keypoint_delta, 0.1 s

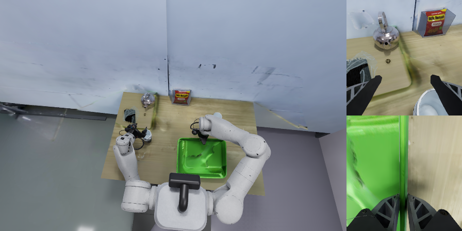R 221 1191 375, 0 100 -8, 2 8 100, 9. L -216 1153 463, 28 61 74, 94 -3 -34, 82. Camera 1319, 2 90 43, 100 -2 0

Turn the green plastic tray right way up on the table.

R483529508496495481497498462
